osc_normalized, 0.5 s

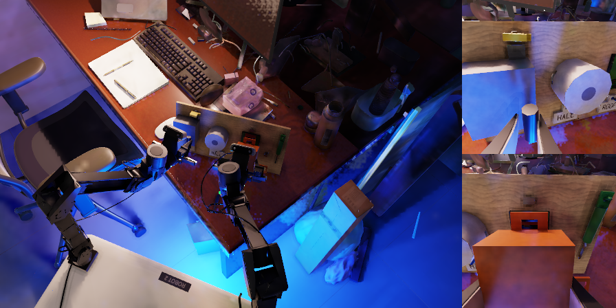R 450 -74 143, 90 9 -42, 11 -99 1, 72. L 447 131 133, 93 -17 -32, -16 -98 7, 20. Camera -153 -269 1244, 47 19 -86, 37 -93 0

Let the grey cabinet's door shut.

[0.114, 0.018, -0.036, -0.001, -0.014, 0.006, 0.29, 0.003, 0.001, -0.001, -0.007, -0.008, 0.005, 0.14]
